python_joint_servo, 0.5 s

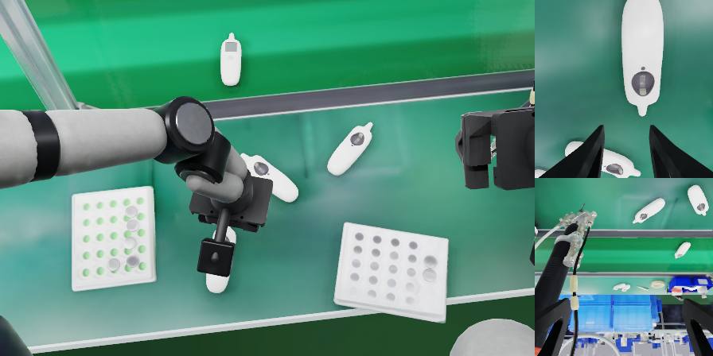R joints 47 76 108 -142 21 -68 -91, 278 -245 362, 56 2 -83, -2 100 0, 89. L joints -69 26 -95 -91 -50 -33 -47, 342 34 70, 3 0 -100, 29 96 1, 36. Camera 11 20 860, 45 -4 -89, -10 -100 0
right.servo_j([0.817, 1.335, 1.892, -2.475, 0.367, -1.192, -1.583])
right.gripper.move(0.089)
left.servo_j([-1.211, 0.461, -1.652, -1.591, -0.880, -0.584, -0.815])
left.gripper.move(0.036)

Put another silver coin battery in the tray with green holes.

left.servo_j([-1.170, 0.312, -1.651, -1.620, -0.783, -0.456, -0.969])
left.gripper.move(0.037)
